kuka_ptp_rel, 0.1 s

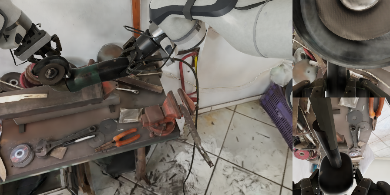R joints 7 18 15 -106 55 128 74, 594 30 297, -1 74 -67, -100 -4 -3, 70. L joints 50 69 -88 -80 53 99 128, 707 267 267, 2 -34 -94, -39 87 -32, 34. Camera -5 65 926, 58 -13 -81, -21 -98 0

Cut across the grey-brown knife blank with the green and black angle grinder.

R: PTP_REL {A1 0.53, A2 0.93, A3 0.01, A4 0.26, A5 0.39, A6 0.70, A7 -0.03}
R: GRIP(31.2)
L: PTP_REL {A1 -0.03, A2 0.26, A3 0.86, A4 0.37, A5 -0.32, A6 0.19, A7 0.93}
L: GRIP(0.4)
